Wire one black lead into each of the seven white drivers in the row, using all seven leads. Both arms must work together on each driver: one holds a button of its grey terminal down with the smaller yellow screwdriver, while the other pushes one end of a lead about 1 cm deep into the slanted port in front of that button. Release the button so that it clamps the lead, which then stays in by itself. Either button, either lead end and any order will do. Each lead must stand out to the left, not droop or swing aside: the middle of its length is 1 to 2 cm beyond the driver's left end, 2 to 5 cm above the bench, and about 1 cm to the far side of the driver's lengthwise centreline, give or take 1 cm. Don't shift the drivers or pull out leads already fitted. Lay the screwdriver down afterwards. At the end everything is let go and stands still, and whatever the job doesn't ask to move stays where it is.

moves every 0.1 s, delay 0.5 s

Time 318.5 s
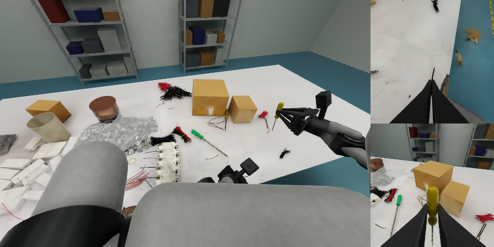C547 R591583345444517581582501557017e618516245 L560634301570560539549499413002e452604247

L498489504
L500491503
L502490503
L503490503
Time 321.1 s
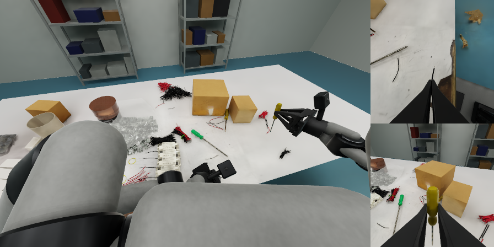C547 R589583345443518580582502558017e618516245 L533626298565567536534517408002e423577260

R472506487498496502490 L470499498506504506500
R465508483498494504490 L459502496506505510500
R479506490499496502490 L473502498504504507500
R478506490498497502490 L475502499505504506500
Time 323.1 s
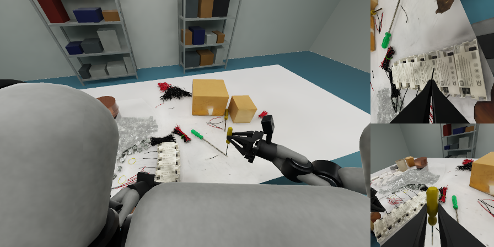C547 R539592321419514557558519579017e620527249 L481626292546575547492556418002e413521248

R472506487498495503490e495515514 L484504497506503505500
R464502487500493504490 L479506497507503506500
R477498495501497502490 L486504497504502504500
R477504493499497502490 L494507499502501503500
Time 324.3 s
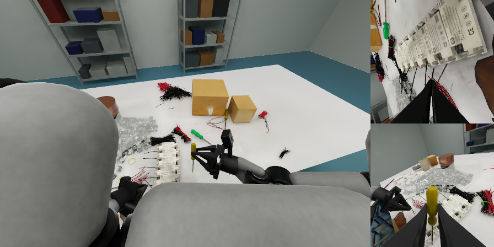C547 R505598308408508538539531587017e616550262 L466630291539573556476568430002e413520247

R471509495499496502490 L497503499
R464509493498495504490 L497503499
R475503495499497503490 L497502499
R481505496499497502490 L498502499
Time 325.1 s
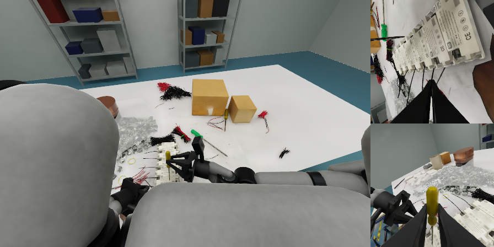C547 R485604304404505527527535589017e606567270 L467631291540573556475567430002e413522248

R495504498
R496507498
R496508498
R496506498
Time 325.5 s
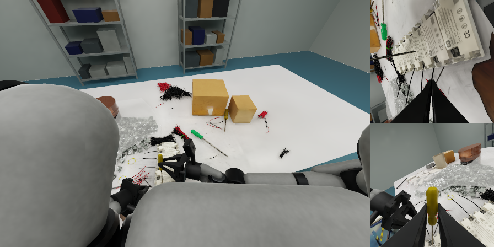C547 R478608304403504524524537590017e602573272 L466631291539573557475568430001e413522248

R496504498
R496504498
R497504499
R498502499
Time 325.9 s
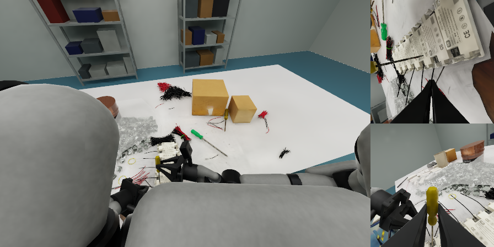C547 R476611303403504523523537590017e600576273 L466631291539572557475568431001e413522248

hold
R498497500
R498498500
R499498500
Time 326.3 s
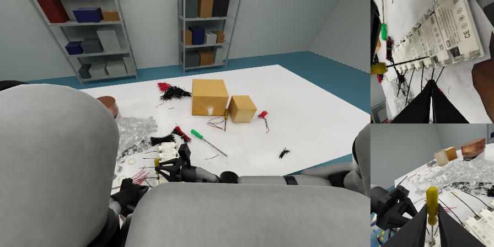C547 R475613302403504523523537590017e599577272 L466631291539573557475568430001e413522248

hold
hold
hold
R499503500 L502503500
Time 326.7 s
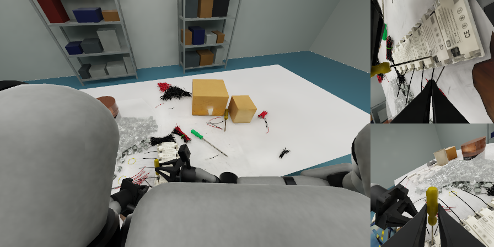C547 R475614302403504523523537590017e598578272 L466631291539572557475568431001e413522248

R498505500 L503506501
R498505499 L503506501
R499503499 L502503501
hold
hold
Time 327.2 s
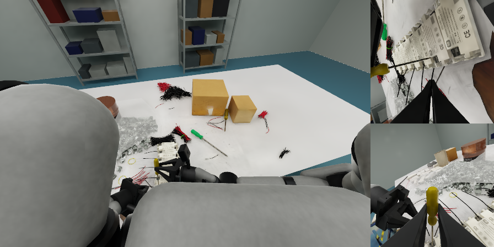C547 R475613302403503523522537590017e598578272 L466632291539572557475568431001e413522249

hold
hold
L501502500
R500502500 L502503500
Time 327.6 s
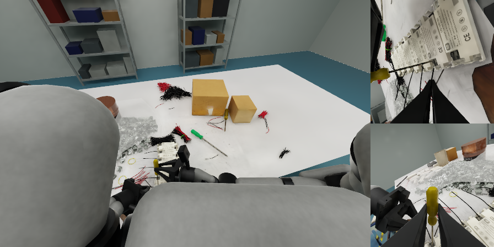C547 R474614302403503523522537590017e598579272 L467633291539572557475568431001e412524250

R500505500 L502503500
R500508500 L501502500
R500506500 L500502500
R501505500 L500502500
R501504500 L500502499
R501504500
R501504500
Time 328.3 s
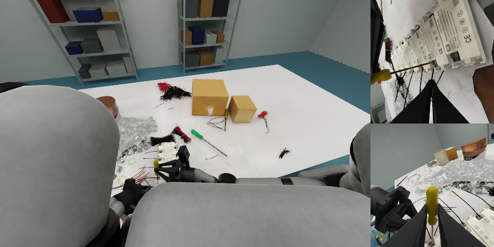C547 R474615302403502523522537590017e597579272 L468633291539572557476568431001e412525250

R501504500
R501504500
R501504500
R501503500
R500503500
R500502500
R500502500
R500502500
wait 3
R501503499 L501502500
R502505498 L504502499
R501504499 L503502499
R501503500 L502501500
R501503500 L502500500
R501503499 L502499502
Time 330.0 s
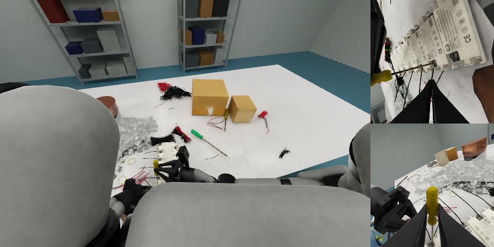C547 R474616302403502523522537590017e597580272 L468634291539573557475568430001e412525250

R501503499 L502499502
R501503499 L501499502
R501502499 L501499502
R500502500 L502500501
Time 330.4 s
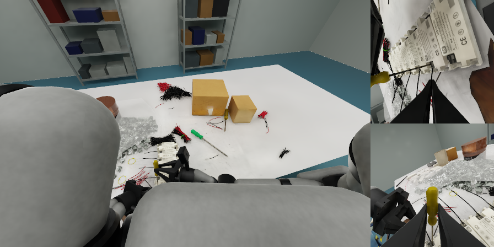C547 R474616302403502523522537590017e597580272 L468635290539573556476567430001e412526251

R501502500
R501502500
R500502500
R500502500
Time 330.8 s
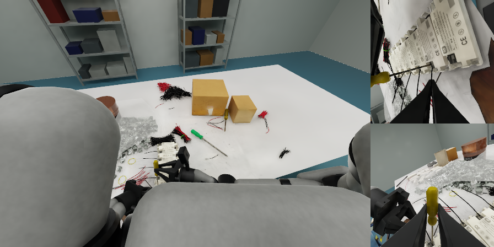C547 R474616302403502523522537590017e597580272 L468634291539573556475567430002e412526251

R501502500
R501502500
R500502500 L501502501
R500502500 L502504501
L502506500
L503507499
L502505499
L501504499
L501503499
L501503499
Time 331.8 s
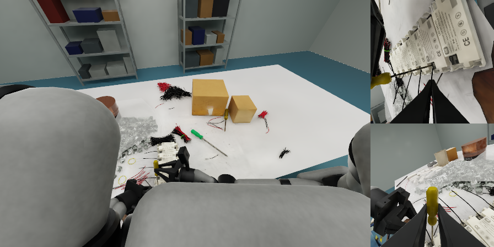C547 R474616302403502523522537590017e597580271 L469635291539573557475568431002e412527251

L501502499
L501502499
L501502499
L501502499
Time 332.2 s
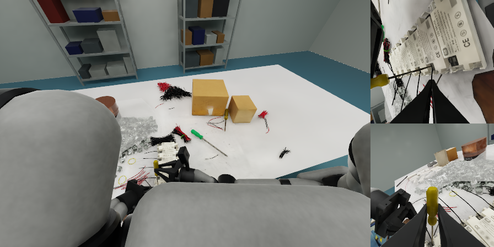C547 R474616302403502523522537590017e597580271 L469635291539572557476568431002e412528251

L501502499
L501502499
L501502499
L500502499
L501502499
L503502498
L506502497
L506502497
L505501498
L504501498
L504501498
L504501498
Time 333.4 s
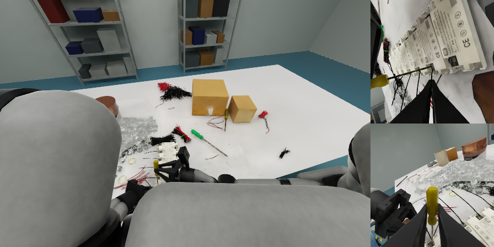C547 R474616302403502523522537590017e597580272 L469636292538572558475568431002e412528252

L504501498
L504501498
L504501498
L503501498
L503501498
L503501497
L503501497
L503501498
L503501498
L502501498
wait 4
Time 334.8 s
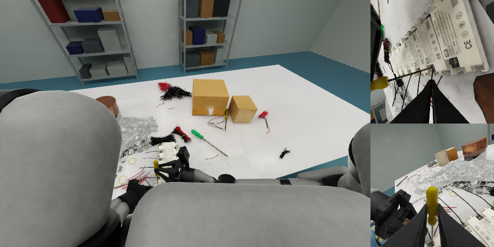C547 R474616302403502523522537590017e597580271 L470636292538572558475568431001e412529252

hold
L500500500501500505500
L501500500500499510500
L502499501499498512500
L502500502499499512500
L502499503500499512500
L502499503500498512500
L502499503500499507500
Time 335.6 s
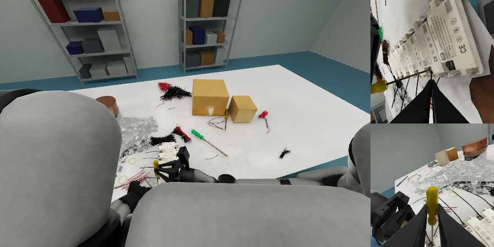C547 R474616302403502523522537590017e597580271 L470636290535574557472567431002e412529252

L502500503
L500500503
L500500503
L500500503
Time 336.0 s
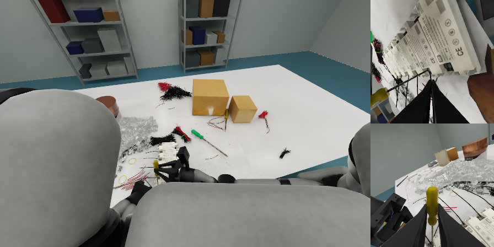C547 R474616302403502523522537590017e597580271 L471636290518580557461559429002e412532253

L500500503
L500501502
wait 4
L500500502
L501500503
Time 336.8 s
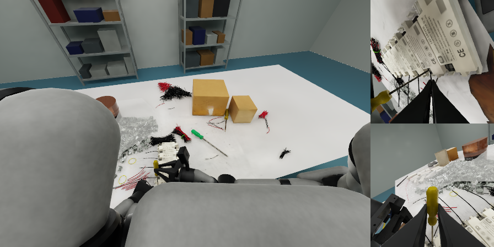C547 R474616302403502523522537590017e597580271 L471635290517580557460559429002e412533254

L501500503
L501500502
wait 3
R500499501
R499497501
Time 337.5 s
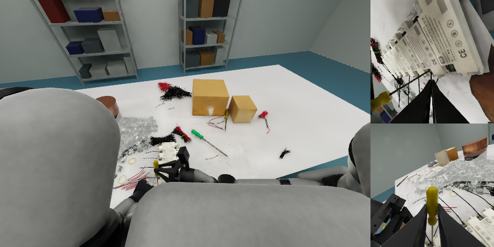C547 R474616302403502523522537590017e597580272 L471635290517580557460558429002e412533254

R498496501
R497494501
R496492502
R496490502
R496487502 L500501500500500500508
R497483502 L500501500500500500508
R497479502501500503490 L500498498500500500507
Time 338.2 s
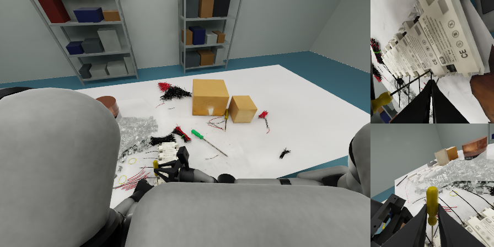C547 R474616302403503523522537590017e597580272 L472635291517580557460558429002e412533254

R497477502501500503490 L499496496
R496473503501500504490 L500492494
R497472503501500504490 L498492492
R497476503501500504490 L497492495
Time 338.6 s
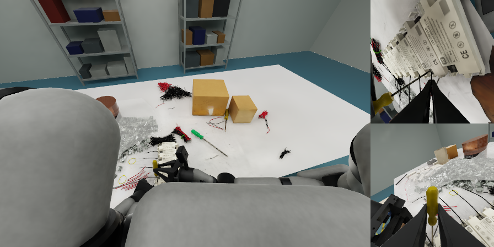C547 R474616302403505523523537590017e597579272 L472635291517580557461559429004e412533254

R497481502501500504490 L496493497
R497484502501500504490 L496494498
R497483501501500504490 L496496497
R497483501501500503490 L496496497
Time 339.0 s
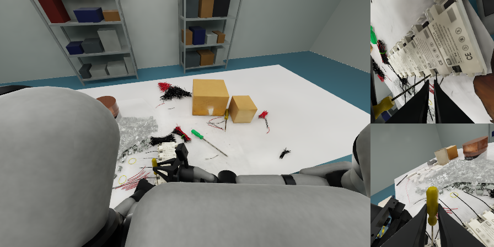C547 R474611302403506523523537590017e598577273 L474631290518579558461560430007e412531253

R497483502501500503490 L496496497
R497483502501500504490 L496496498
R497485502501500504490e501503498 L496499497
R497486502501500504490 L497502497
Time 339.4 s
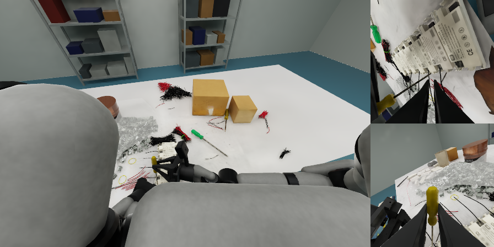C547 R474609302403505523523536590017e599576274 L474628290518579558461560430007e412527251

R497486502500500504490 L497504497
R496487501501500504490 L497503497
R496486501501499505490 L497503497
R497490502501500504490 L497503497
